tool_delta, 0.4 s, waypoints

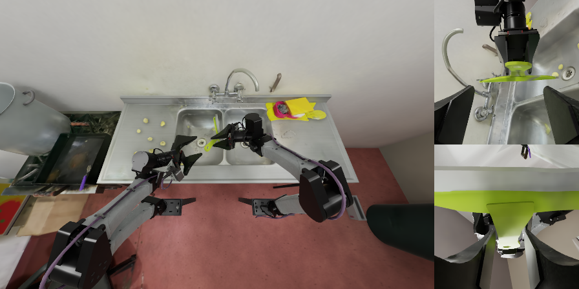R -12 529 232, -96 27 9, 17 81 -57, 36. L -88 494 187, 98 -8 19, 17 84 -52, 87. Camera 883, 0 93 38, 100 0 0

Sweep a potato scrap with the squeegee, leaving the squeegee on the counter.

R474490498504492494464 L505504503499502501500
